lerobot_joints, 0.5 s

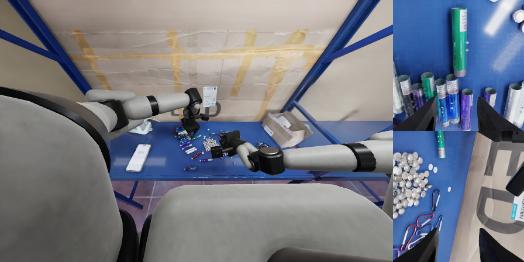R joints -52 65 -97 -138 -29 45 9, 403 -62 121, 78 40 -49, 45 19 87, 33. L joints -60 26 -66 -92 30 79 -34, 488 88 54, -2 0 -100, -87 -49 2, 33. Torso joints 686. Base. Camera 67 59 532, 68 -1 -73, -1 -100 0
{"right_j1.pos": -51.7, "right_j2.pos": 65.3, "right_j3.pos": -96.9, "right_j4.pos": -137.7, "right_j5.pos": -29.1, "right_j6.pos": 44.5, "right_j7.pos": 8.6, "right_grip.pos": 37, "left_j1.pos": -59.7, "left_j2.pos": 26.5, "left_j3.pos": -65.9, "left_j4.pos": -91.5, "left_j5.pos": 30.3, "left_j6.pos": 78.8, "left_j7.pos": -34.2, "left_grip.pos": 36, "t1.pos": 685.6, "forward.pos": 0.0, "left.pos": 0.0, "turn_left.pos": 0.0}

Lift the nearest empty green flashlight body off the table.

{"right_j1.pos": -46.4, "right_j2.pos": 62.5, "right_j3.pos": -94.1, "right_j4.pos": -136.3, "right_j5.pos": -35.9, "right_j6.pos": 46.0, "right_j7.pos": 8.8, "right_grip.pos": 37, "left_j1.pos": -60.9, "left_j2.pos": 25.3, "left_j3.pos": -68.5, "left_j4.pos": -87.6, "left_j5.pos": 34.1, "left_j6.pos": 75.7, "left_j7.pos": -31.8, "left_grip.pos": 38, "t1.pos": 685.6, "forward.pos": 0.0, "left.pos": 0.0, "turn_left.pos": 0.0}
